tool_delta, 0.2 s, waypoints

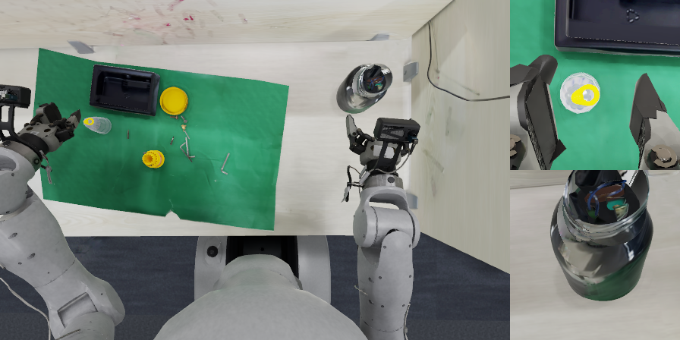R 246 644 101, 8 38 92, 100 1 -9, 121. L -465 665 114, 9 74 66, 100 -4 -9, 37. Camera 843, -4 100 -2, 100 4 0

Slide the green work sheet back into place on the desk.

R506497515494496503500 L483468500503493496499
